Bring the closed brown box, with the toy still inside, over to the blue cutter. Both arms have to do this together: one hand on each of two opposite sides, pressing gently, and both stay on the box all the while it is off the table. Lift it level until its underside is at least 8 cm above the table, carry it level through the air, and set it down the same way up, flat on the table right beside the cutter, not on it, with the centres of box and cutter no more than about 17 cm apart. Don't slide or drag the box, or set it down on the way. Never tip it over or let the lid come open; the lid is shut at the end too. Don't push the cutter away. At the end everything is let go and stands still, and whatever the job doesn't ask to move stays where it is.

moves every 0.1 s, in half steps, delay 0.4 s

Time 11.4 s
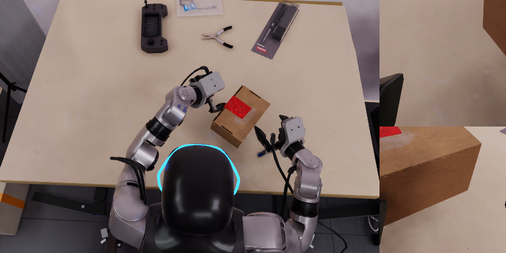C565 R555696343460531586591503542081e565697265 L523694367566559546541523412081e467680313

R492488501504494502500 L531492478500512496500
R494488500504494502500 L531490478500512496500
R494514500504494502500 L533516478500512496500
R492538501504496502500 L533542478500512496500
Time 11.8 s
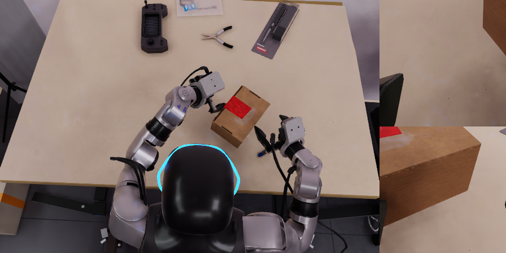C565 R555696343460531586591502541081e565698264 L523694367567559546540523412081e467680313

R494558502506496500500 L533560480502514496500
R492554505506496500500 L535558480502514496500
R494546504506494500500 L535548480502514496500
R494534502506494500500 L537532480502512496500
R494526502506494500500 L537524480502512496500
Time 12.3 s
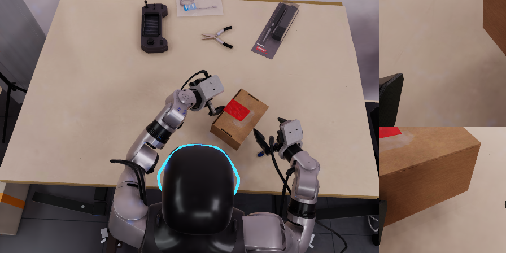C565 R555701343460532586591504541081e563699263 L523700367566559546541522411081e467682312

R494520502504496500500 L537518480502512496500
R494516500 L535516480502514496500
R494512500 L535510480502514494500
R496510500504496502500 L537508480502514494500
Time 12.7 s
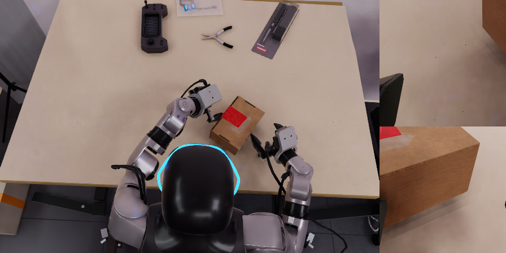C565 R555710343460531586591503542081e560701261 L522710367566560546541523412081e467687309

R496504502504496502500 L537502480500512494500
R496504502 L537502480500512496500
R496504502 L535502478500512496500
R496504502 L535504480502512496500
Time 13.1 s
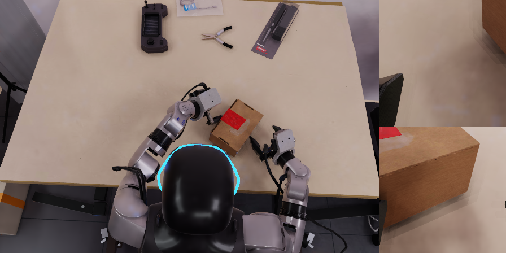C565 R555715343460531586591502542081e559702260 L522714367566560546540523411081e468688308

R496500502 L535498480502512494500
R496498500 L535496480502512494500
R496498500 L537492478500512494500
R496496500 L535490480500512496500
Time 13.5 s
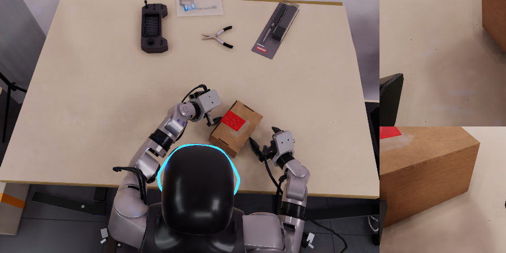C565 R555717343459531586591502542081e558702260 L522716367566560545540523411081e468688308

R496498500 L535490480500512496500
R496498500 L537490480500512496500
R496496500 L537490480500512496500
R496496500 L535490480500512496500
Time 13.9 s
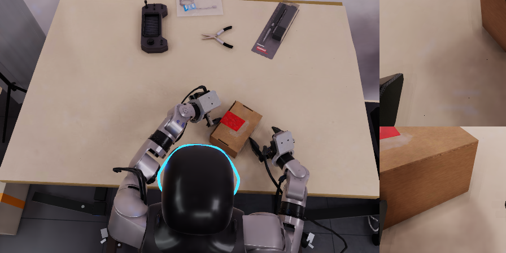C565 R555717343459530586591501542081e558702260 L522717367566559546540524411081e468689308

R502500498 L525492484500512494500
R508504497 L515494491500512494500
R517502491 L506490500500512496500
R523496488 L496488506500508496500
R535474478 L487468511502506496500
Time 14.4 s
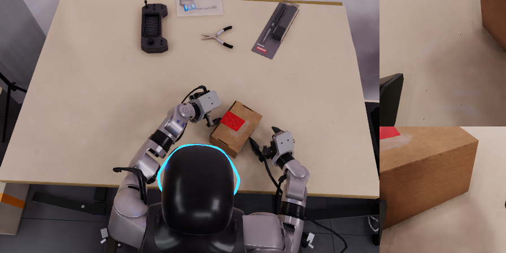C565 R555717343459530586591501542081e558702260 L522717367566559545540523411081e468688308

R542458467 L475452516
R537440457 L469432510502504496500
R531428454 L468422504502504496500
R523428456 L476426498502504496500
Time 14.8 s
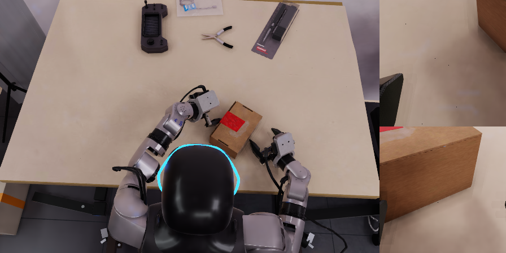C565 R556717342457530585589502545081e559701259 L521717367569559541536522409081e466687309

R517434461 L484434493502504496500
R513456477 L497456492502506496500
R509476489 L508472493502504496500
R510488497 L514482497502504496500
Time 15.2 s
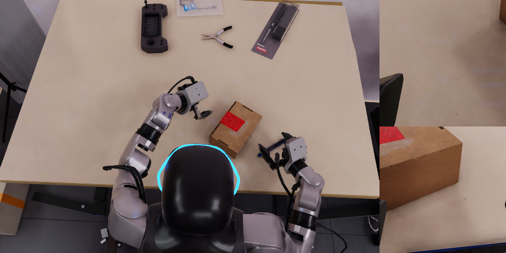C565 R561710335457530585590502544081e562699254 L513709369569559542536522409081e462685310

R510492497 L512484497
R510494497 L512486497
R508494497 L512488497
R510494497 L512488499
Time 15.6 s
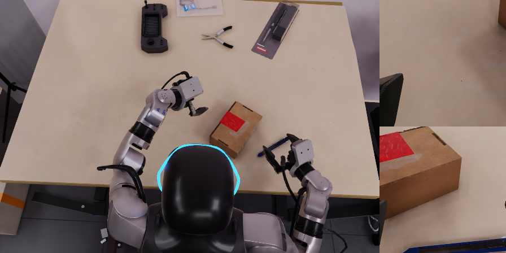C565 R561704331457529585590502544081e563697251 L510703369569559541536522409081e459684310

R510494497 L512488499
R510494497 L512488499
R510494497 L512488497
R510494497 L512488497
R508496497 L512488497
R504498498 L512488497
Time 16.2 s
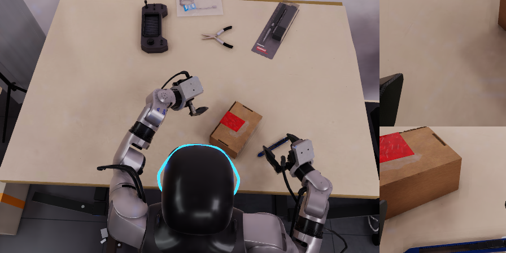C565 R561704331457529585590502544081e563697251 L510703369570559541536522409081e459683310

L512488497
L512488497
L512488497
L512488497
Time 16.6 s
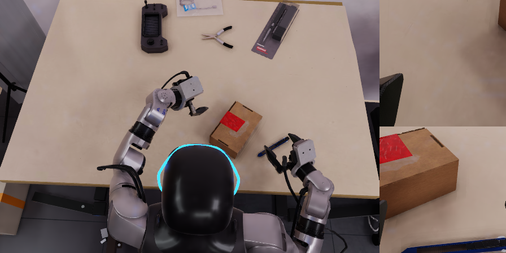C565 R562703331457529586590502544081e564697251 L510703369570559541536522409081e459683310

L510490499
L510490499
L508492499
L508492497
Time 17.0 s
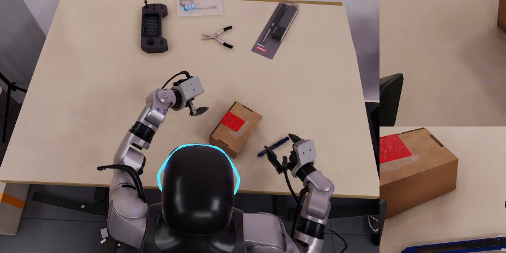C565 R562703331457529586590502544081e564697251 L510703369570558541535522409081e459683310

L508492497
L508492497
L508494499
L508494499
L506494500
L506494500
L508494499
L506494500
L506494500
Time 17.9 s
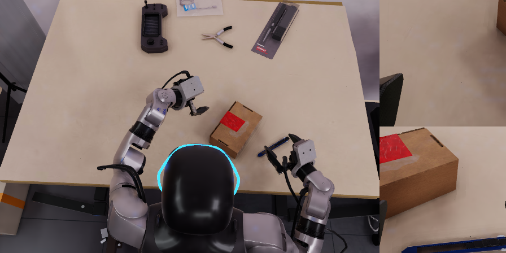C565 R562703331457529586590502544081e564696251 L511702369570558541535522409081e459683310

L506496500
L506494500
L506494500
L506496500
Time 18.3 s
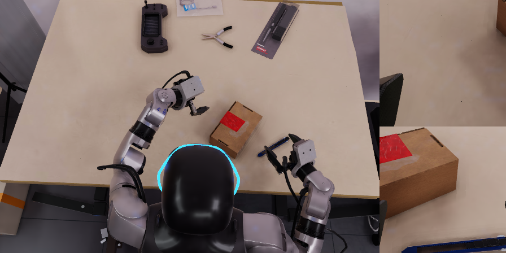C565 R562703331457529586590502544081e564696251 L511702369570558541535522409081e459683310

L506496500
L506496500
L506494500
L506494500
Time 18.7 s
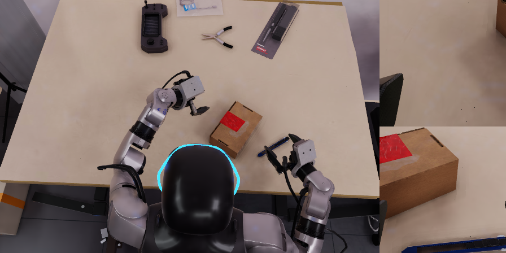C565 R562703331457529586590502544081e564696251 L511702369570558541535522409081e459683310

done
